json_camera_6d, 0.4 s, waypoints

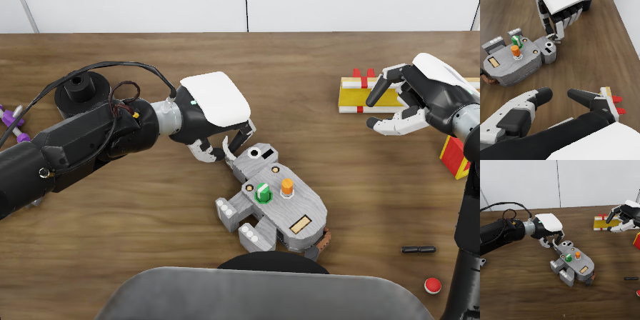R 188 -69 904, -75 27 60, 4 -89 46, 21, tips -5 122 181, -4 161 177, -14 122 115, -33 124 111, -52 127 109. L -21 -12 984, 16 58 80, 85 -50 19, 7, tips 9 131 174, 7 157 173, 17 123 114, 36 124 110, 55 127 108. Camera 864, -6 -52 -85
{"right": {"position": [0.188, -0.069, 0.904], "rotation": [-0.656, -0.371, -0.658, 0.042, -0.887, 0.459], "gripper": 0.021, "thumb": [-0.005, 0.122, 0.181], "index": [-0.004, 0.161, 0.177], "middle": [-0.014, 0.122, 0.115], "ring": [-0.033, 0.124, 0.111], "little": [-0.052, 0.127, 0.109]}, "left": {"position": [-0.021, -0.012, 0.984], "rotation": [-0.511, -0.649, 0.564, 0.846, -0.498, 0.193], "gripper": 0.007, "thumb": [0.009, 0.131, 0.174], "index": [0.007, 0.157, 0.173], "middle": [0.017, 0.123, 0.114], "ring": [0.036, 0.124, 0.110], "little": [0.055, 0.127, 0.108]}}

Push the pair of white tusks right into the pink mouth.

{"right": {"position": [0.188, -0.069, 0.904], "rotation": [-0.656, -0.372, -0.657, 0.042, -0.887, 0.459], "gripper": 0.027, "thumb": [-0.005, 0.123, 0.181], "index": [-0.004, 0.161, 0.177], "middle": [-0.014, 0.122, 0.115], "ring": [-0.033, 0.124, 0.111], "little": [-0.052, 0.127, 0.109]}, "left": {"position": [-0.017, -0.005, 0.980], "rotation": [-0.500, -0.650, 0.573, 0.851, -0.493, 0.183], "gripper": 0.000, "thumb": [0.009, 0.130, 0.175], "index": [0.007, 0.157, 0.173], "middle": [0.017, 0.123, 0.114], "ring": [0.036, 0.124, 0.110], "little": [0.055, 0.127, 0.108]}}
